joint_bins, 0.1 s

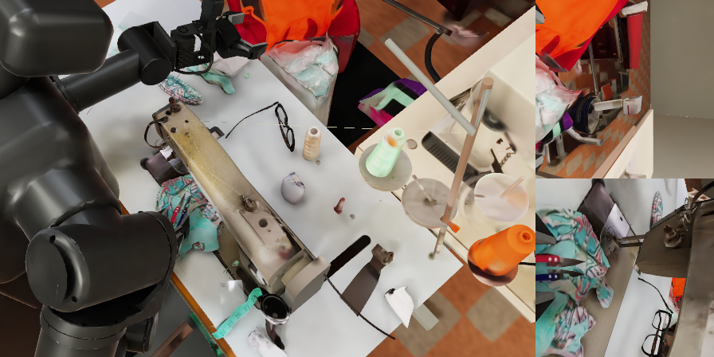R joints 46 -20 35 -101 9 -10 -12, 132 -12 40, 75 47 -47, 53 -85 0, 45. L joints 0 9 -4 -89 9 12 -5, 569 225 150, 95 -16 -26, -16 -99 3, 107. Camera 48 -454 1085, 27 33 -90, 78 -63 0

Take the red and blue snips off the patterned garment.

128 128 128 128 128 129 128 93 128 128 128 128 128 128 128 255
